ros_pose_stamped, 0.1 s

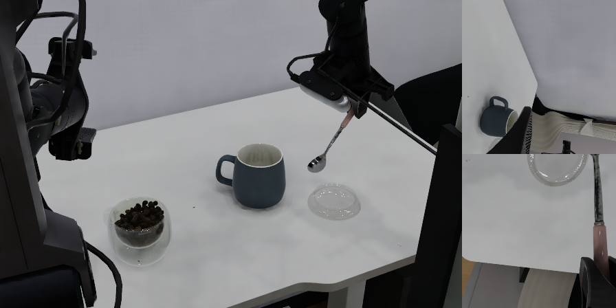R 314 -262 176, 14 -31 -94, 96 28 5, 11. L 337 168 289, 79 -54 -29, 23 -18 96, 99. Camera -435 326 669, 76 -37 -53, -43 -90 0
right_pose: {position: {x: 0.3139, y: -0.2617, z: 0.1764}, orientation: {x: 0.594, y: 0.786, z: -0.084, w: 0.152}}
right_gripper: {position: 0.0106}
left_pose: {position: {x: 0.3368, y: 0.1678, z: 0.2887}, orientation: {x: 0.714, y: 0.371, z: 0.282, w: 0.523}}
left_gripper: {position: 0.0992}

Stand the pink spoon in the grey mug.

right_pose: {position: {x: 0.3358, y: -0.2318, z: 0.1997}, orientation: {x: 0.539, y: 0.801, z: -0.097, w: 0.241}}
right_gripper: {position: 0.0000}
left_pose: {position: {x: 0.3369, y: 0.1677, z: 0.2890}, orientation: {x: 0.714, y: 0.371, z: 0.282, w: 0.522}}
left_gripper: {position: 0.0995}
